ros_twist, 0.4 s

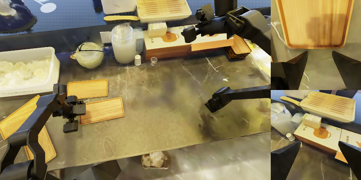R 349 -395 283, 75 -1 -66, 1 -100 3, 86. L 335 300 16, 0 0 -100, -95 32 0, 56. Camera 23 105 732, 37 -21 -91, -51 -86 0

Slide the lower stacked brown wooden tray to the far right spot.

right_twist: {linear: {x: 0.000, y: 0.000, z: 0.000}, angular: {x: 0.00, y: 0.00, z: 0.00}}
right_gripper: {position: 0.086}
left_twist: {linear: {x: -0.023, y: -0.053, z: -0.001}, angular: {x: 0.00, y: 0.00, z: 0.05}}
left_gripper: {position: 0.056}
